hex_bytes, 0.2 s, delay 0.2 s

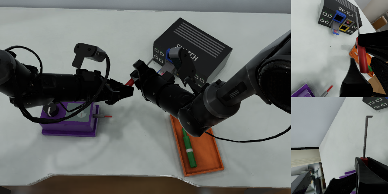R -13 554 356, -51 51 69, 46 84 -28, 14. L -47 556 324, 76 58 31, 64 -53 -57, 34. Camera 707, 1 88 48, 100 -1 0

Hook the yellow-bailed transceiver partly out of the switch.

800800800800800800FFF7F07FF731800800800A7E
